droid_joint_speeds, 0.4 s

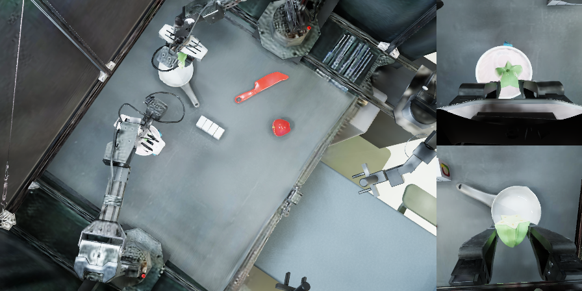R joints -44 0 27 21 47 -56, 226 -155 106, 0 37 -93, 100 1 0, 38. L joints 25 7 6 0 75 24, 167 122 146, 0 -1 -100, -100 0 0, 25. Camera -99 117 1417, 5 -9 -99, -83 -55 0

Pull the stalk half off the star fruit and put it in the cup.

[-0.02, 0.06, 0.06, 0.07, -0.11, -0.10, 1.00, 0.00, 0.00, -0.01, 0.00, 0.01, 0.00, 1.00]
